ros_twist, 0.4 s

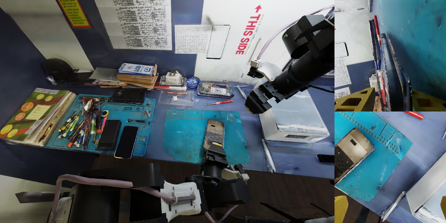R 356 -248 192, 16 12 -98, 60 -80 0, 93. L 240 -125 39, 94 -19 -30, -28 11 -95, 28. Camera 56 9 565, 53 9 -84, 10 -99 -5

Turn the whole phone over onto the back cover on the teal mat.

right_twist: {linear: {x: 0.000, y: 0.000, z: 0.000}, angular: {x: 0.00, y: 0.00, z: 0.00}}
right_gripper: {position: 0.094}
left_twist: {linear: {x: -0.011, y: 0.001, z: -0.006}, angular: {x: 0.12, y: 0.59, z: 0.00}}
left_gripper: {position: 0.046}
